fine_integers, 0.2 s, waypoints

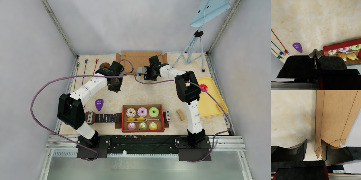R 504 -74 28, 42 39 -82, 90 -3 44, 52. L 305 162 132, 33 -8 -94, -25 -97 0, 0. Camera -162 0 960, 50 4 -87, 1 -100 -4
50400,-7390,2794,20178,21622,9217,5241,30520,16162,13236,30298,-3869,5274,0

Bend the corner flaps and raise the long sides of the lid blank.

51183,-6990,3271,20032,21493,9643,5182,30536,16155,13258,30293,-3862,5268,0
